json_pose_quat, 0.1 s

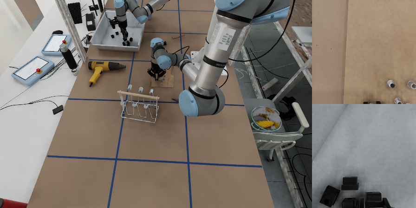R 690 -250 40, -1 -1 -100, 47 -88 0, 31. L 401 199 20, 0 0 -100, -100 1 0, 15. Camera 377 1111 1000, 2 -57 -82, -100 -3 0
{"right": {"position": [0.690, -0.250, 0.040], "rotation": [0.003, 0.970, 0.244, -0.003], "gripper": 0.031}, "left": {"position": [0.401, 0.199, 0.020], "rotation": [0.001, 0.703, -0.712, 0.000], "gripper": 0.015}}

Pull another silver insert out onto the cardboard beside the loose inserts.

{"right": {"position": [0.689, -0.250, 0.068], "rotation": [0.003, 0.970, 0.244, 0.000], "gripper": 0.038}, "left": {"position": [0.400, 0.199, 0.035], "gripper": 0.023}}
